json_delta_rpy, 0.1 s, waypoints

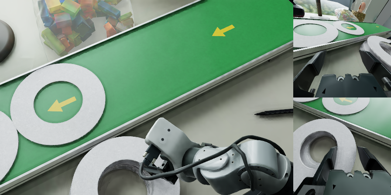R 266 -98 55, 66 35 -66, 47 -88 1, 48. L 305 164 51, 80 -53 -28, -50 -85 19, 83. Camera 64 26 673, 44 -25 -86, -49 -87 0

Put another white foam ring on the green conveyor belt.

{"right": {"position": {"x": 2.4, "y": -5.4, "z": 33.9}, "rotation": {"roll": 0.4, "pitch": 0.9, "yaw": 0.0}, "grip": 0.46}, "left": {"position": {"x": 0.1, "y": 0.2, "z": 0.2}}}
